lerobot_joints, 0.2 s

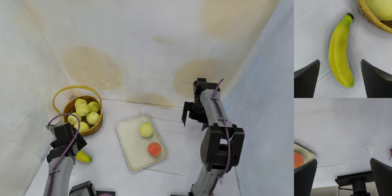R joints -2 110 98 -77 3 12, 332 -244 140, 2 -5 -100, -25 -97 4, 85. L joints 22 54 32 -30 -15 -18, 208 353 96, 46 47 -75, 72 -69 0, 66. Camera -60 -34 850, 62 4 -78, 5 -100 -1
{"right_j1.pos": -2.3, "right_j2.pos": 109.7, "right_j3.pos": 97.9, "right_j4.pos": -76.8, "right_j5.pos": 2.7, "right_j6.pos": 12.1, "right_grip.pos": 98, "left_j1.pos": 22.2, "left_j2.pos": 53.8, "left_j3.pos": 32.4, "left_j4.pos": -29.9, "left_j5.pos": -15.2, "left_j6.pos": -18.4, "left_grip.pos": 76}

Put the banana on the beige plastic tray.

{"right_j1.pos": -9.8, "right_j2.pos": 106.5, "right_j3.pos": 97.3, "right_j4.pos": -78.1, "right_j5.pos": 0.8, "right_j6.pos": 1.7, "right_grip.pos": 100, "left_j1.pos": 22.3, "left_j2.pos": 53.6, "left_j3.pos": 32.0, "left_j4.pos": -29.5, "left_j5.pos": -16.4, "left_j6.pos": -19.1, "left_grip.pos": 75}
